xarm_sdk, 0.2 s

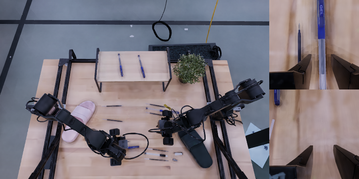R -87 -115 48, 2 58 -82, 100 -4 0, 25. L -179 84 22, 3 -39 -92, -100 -9 1, 23. Camera -300 20 1051, 41 -1 -91, 0 -100 1
right.set_servo_cartesian([-87.1, -115.4, 47.8, -179.9, -35.2, 87.9])
right.set_gripper_position(271)
left.set_servo_cartesian([-179.3, 84.1, 21.6, 179.4, -22.7, -84.7])
left.set_gripper_position(249)

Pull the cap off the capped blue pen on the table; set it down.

right.set_servo_cartesian([-91.8, -111.1, 49.0, -179.6, -35.8, 88.2])
right.set_gripper_position(282)
left.set_servo_cartesian([-179.9, 88.3, 23.2, 179.3, -26.1, -84.3])
left.set_gripper_position(255)
